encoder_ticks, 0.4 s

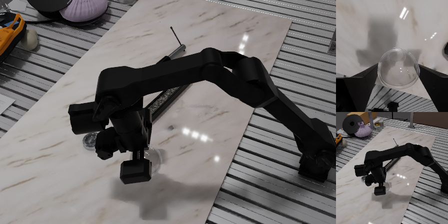R joints 28 133 117 -84 0 0, 361 196 58, -15 -7 -99, 48 -88 -1, 73. Camera 84 564 737, 33 -58 -74, -89 -46 -4
2369,3558,3377,1095,2042,2042,73

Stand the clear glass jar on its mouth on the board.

2371,3598,3421,1062,2044,2044,62
